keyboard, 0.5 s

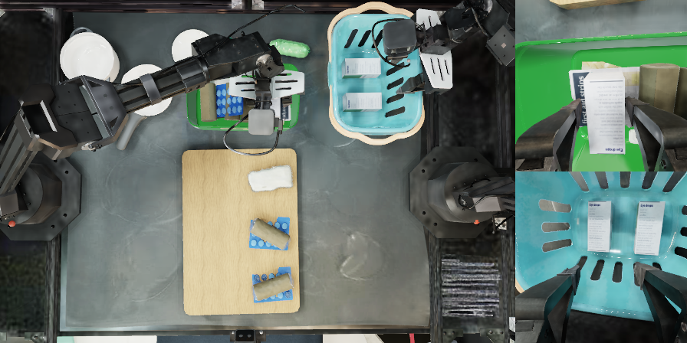R 292 736 217, -30 94 -19, -9 17 98, 55. L 50 831 182, 18 96 -22, -98 18 1, 44. Camera 868, 2 100 4, 100 -2 0

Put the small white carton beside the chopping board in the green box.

R> a19 f55 s15 L> a5 r29 w3 q1 x1
